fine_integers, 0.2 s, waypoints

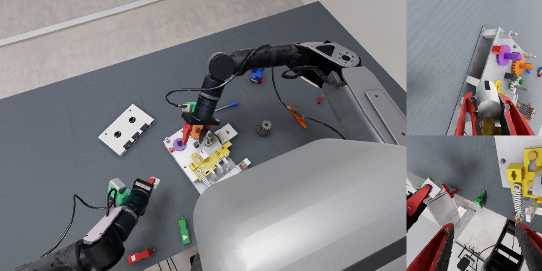R 376 19 203, -42 54 -73, -10 -83 -55, 52. L 320 183 155, 55 -43 -72, 45 -58 68, 18. Camera 169 76 773, 34 -15 -93, -40 -91 0
37645,1895,20298,-24780,-491,5935,5191,31990,18302,15545,22782,8660,5083,1770

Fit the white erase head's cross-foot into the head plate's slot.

38015,2433,21603,-23815,4258,7054,5296,34869,12937,17969,22289,6017,5748,0
